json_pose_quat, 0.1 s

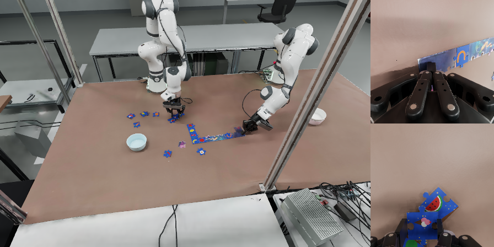R 378 -415 26, 2 0 -100, -26 -97 0, 44. L 588 7 16, 1 -57 -82, 1 -82 57, 0. Camera 1492 -486 987, -73 9 -68, 12 99 0
{"right": {"position": [0.378, -0.415, 0.026], "rotation": [0.000, 0.991, -0.132, 0.010], "gripper": 0.044}, "left": {"position": [0.588, 0.007, 0.016], "rotation": [0.297, 0.955, 0.007, 0.003], "gripper": 0.000}}

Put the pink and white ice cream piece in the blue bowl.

{"right": {"position": [0.397, -0.443, 0.043], "rotation": [0.000, 0.992, -0.127, 0.002], "gripper": 0.033}, "left": {"position": [0.588, 0.006, 0.011], "rotation": [0.297, 0.955, 0.008, 0.002]}}
